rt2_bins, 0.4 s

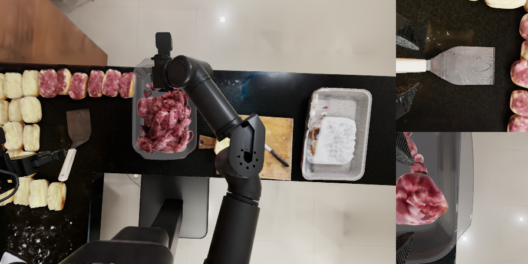R 598 -66 77, 29 1 -96, 5 -100 0, 95. L 273 360 143, 24 4 -97, 17 -98 0, 51. Camera 336 -182 803, 5 1 -100, 4 -100 0

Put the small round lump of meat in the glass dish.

0 126 128 144 128 128 128 0 128 128 128 128 128 128 114
